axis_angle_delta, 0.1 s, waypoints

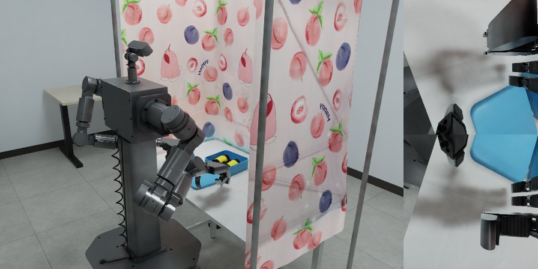R 274 -222 51, -8 17 -98, -96 26 12, 120, tips -60 -30 151, -101 -167 147, -77 -187 143, -6 -90 63. L 274 82 46, -18 -15 -97, 97 15 -20, 123, tips -62 50 146, -91 186 128, -71 215 121, -11 105 32. Camera -674 -1444 874, 55 76 -34, 81 -59 0

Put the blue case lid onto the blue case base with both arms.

right position: -2.6 1.9 -2.0; rotation: 0.71 0.42 0.56 1.1; gripper: 12.4; thumb: 0.0 -0.1 0.0; index: 0.0 0.0 0.0; ring: 0.0 0.0 0.1
left position: -2.5 -0.7 -2.0; rotation: -0.03 0.87 -0.49 0.4; gripper: 12.4; thumb: 0.1 0.0 0.0; index: 0.1 -0.1 0.0; middle: 0.0 0.0 0.0
